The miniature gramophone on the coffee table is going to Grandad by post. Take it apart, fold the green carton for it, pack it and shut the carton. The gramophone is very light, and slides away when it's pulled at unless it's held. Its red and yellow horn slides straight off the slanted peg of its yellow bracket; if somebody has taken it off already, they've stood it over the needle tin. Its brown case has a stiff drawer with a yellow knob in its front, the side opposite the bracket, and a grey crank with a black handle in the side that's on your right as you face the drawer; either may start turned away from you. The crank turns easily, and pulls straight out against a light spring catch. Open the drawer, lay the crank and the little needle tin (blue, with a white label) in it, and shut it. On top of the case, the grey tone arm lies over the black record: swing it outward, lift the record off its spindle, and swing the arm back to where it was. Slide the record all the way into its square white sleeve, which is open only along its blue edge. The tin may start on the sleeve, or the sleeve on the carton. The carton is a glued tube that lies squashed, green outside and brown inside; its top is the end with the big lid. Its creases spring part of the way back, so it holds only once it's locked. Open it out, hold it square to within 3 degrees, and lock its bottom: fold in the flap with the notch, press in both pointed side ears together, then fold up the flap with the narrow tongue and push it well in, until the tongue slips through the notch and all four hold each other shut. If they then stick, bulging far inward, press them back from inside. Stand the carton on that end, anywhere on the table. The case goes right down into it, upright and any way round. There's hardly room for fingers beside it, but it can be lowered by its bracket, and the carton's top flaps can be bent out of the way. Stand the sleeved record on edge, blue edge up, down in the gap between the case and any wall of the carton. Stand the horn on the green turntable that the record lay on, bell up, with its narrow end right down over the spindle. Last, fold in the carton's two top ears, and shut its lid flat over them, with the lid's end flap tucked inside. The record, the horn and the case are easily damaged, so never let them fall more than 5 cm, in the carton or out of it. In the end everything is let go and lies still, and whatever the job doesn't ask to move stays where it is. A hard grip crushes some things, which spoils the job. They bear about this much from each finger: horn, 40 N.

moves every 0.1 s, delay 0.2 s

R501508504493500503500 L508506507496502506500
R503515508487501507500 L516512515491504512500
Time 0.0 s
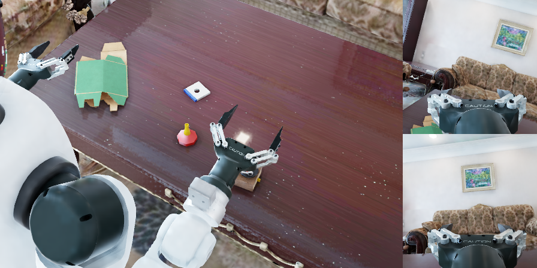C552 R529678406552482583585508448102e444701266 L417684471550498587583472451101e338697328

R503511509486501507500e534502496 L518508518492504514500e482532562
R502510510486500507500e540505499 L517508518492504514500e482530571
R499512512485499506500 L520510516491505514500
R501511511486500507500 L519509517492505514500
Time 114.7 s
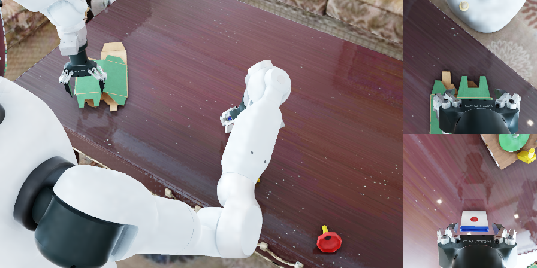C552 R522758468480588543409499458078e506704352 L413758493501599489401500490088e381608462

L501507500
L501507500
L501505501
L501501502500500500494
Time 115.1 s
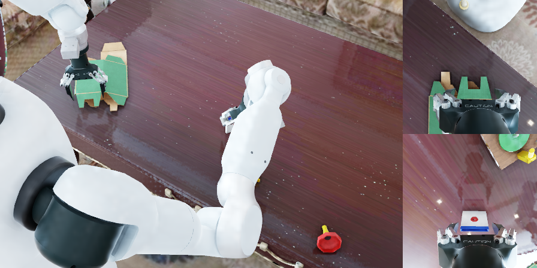C552 R522758468480588543409499458078e506704352 L413761492501599489401500489088e380610463

L502499502500500500494
L502499500500500500488
L501500500500500500488
L501500500500500500488
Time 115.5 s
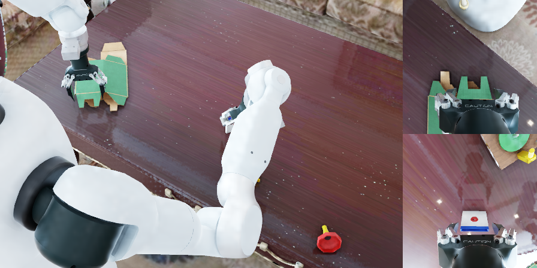C552 R522758468480588543409499458078e506704352 L413762492501599489401499489082e381611464

L501500500500500500488
L501500500500500500488
L500500500500500500494
L500500500500500500494
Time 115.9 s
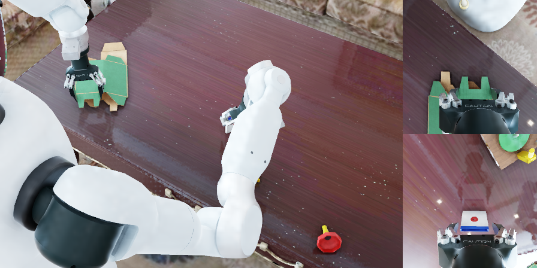C552 R522758468480588543409499458078e506704352 L414762492501599489401499489072e381611464

L500500500500500500494
L500500500500500500504
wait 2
R503487493 L509500489500497500500
R506474487 L518500478500495500500
R507478491 L515499479
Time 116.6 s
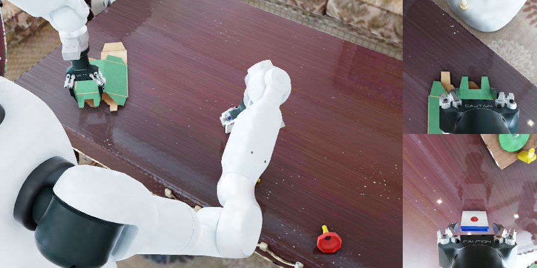C552 R522757468479588542409499458078e507704351 L414762492501599489401499488072e381611464

R498489498504494494494 L514499479500496500500
R491496500506488490494 L518500476500493500500
R492500498503492493488 L515500479
R493499499503492493488 L513499481500497500500e499500500
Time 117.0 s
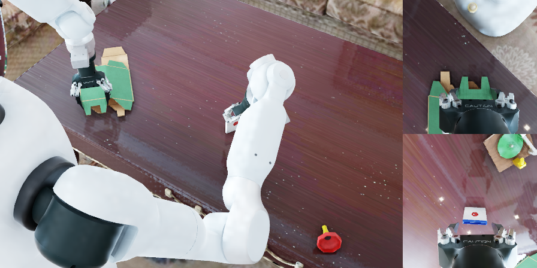C552 R523750465481588545412505453075e510703348 L421762484502599490402500481072e383609463

R492498500506489490488 L518499477500494500500e500500500
R492500499504492493488 L515499479499497499500
R491500498503492493488 L514500480500497500500
R492497499506489490488 L518500476500494500500
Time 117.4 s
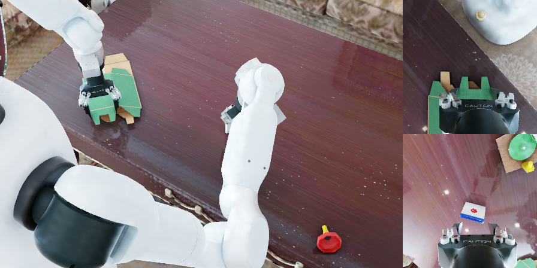C552 R520749466485587548420518442060e509704344 L427762475503599490403500474072e385609462

R492499498504492493488 L515499480
R492500498503492493488 L513500481499497500500
R491497500505488490488 L518501476500494500500
R492499499504492493488 L515500479
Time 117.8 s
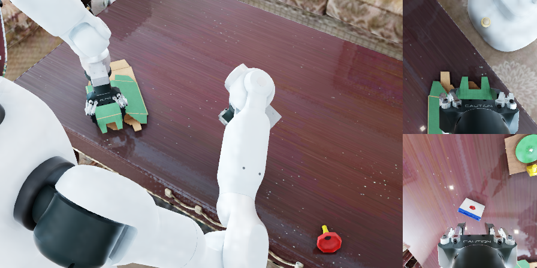C552 R518748466489585551431530435043e509705340 L433762468503599490405500468072e388608462

R491500499504492493488 L513500480500497500500
R490499499505488490488 L518500477500494500500e504506501
R491500498503492493488 L515500479e501506502
R491500499504492493488 L513500480499497500500
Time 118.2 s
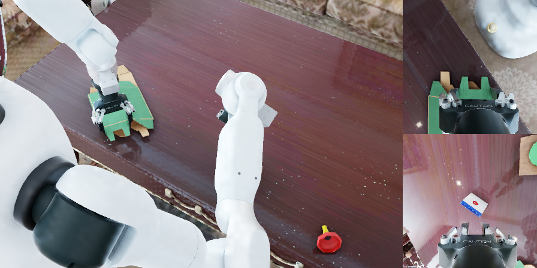C552 R515747466492583556445543428027e510706337 L440762460504599491408500461072e391609461

R489499500506488490489 L518500476500494500500
R491501497503492494491 L515500480
R491500498503492494493 L513500481500497500500
R489499500506488490494 L518500477500494500500
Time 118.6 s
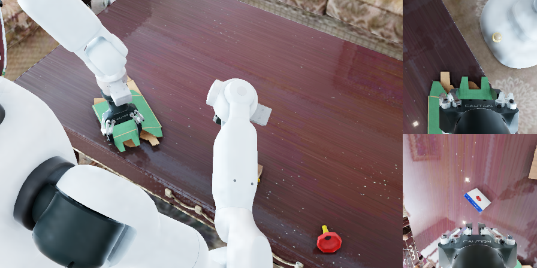C552 R512746466494580560461553425012e511705332 L446762451505599490410500456072e394611462

R490502498504492493495 L514499479e501511503
R490502497502492494500 L513500482500497500500e499513504
R491500499503488490500 L518500477500494500500
R493500499502491493500 L515499479499497500500
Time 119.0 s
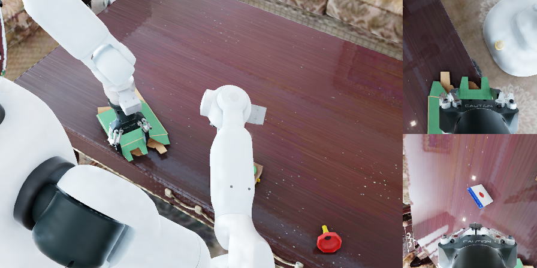C552 R509746466494577564477561424000e512705329 L452762444505599491413500450072e396614462

R492499500502491494500 L505500493500500500517
R491498501503487490504 L500500501500500500517
R489500500503485488500 L500500500500500500513
R488500500504485489500
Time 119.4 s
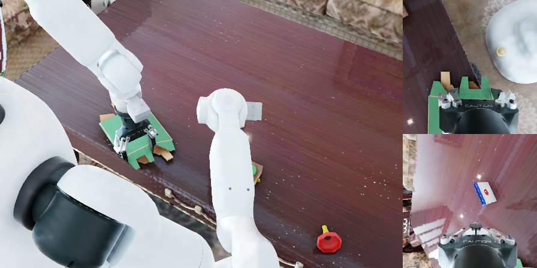C552 R506746466494575566496565424000e514703327 L456761438505599490415499447079e398616462

R488500500504485489500
R488500499503485488500
R487499500503485488500
R487500500504485489500
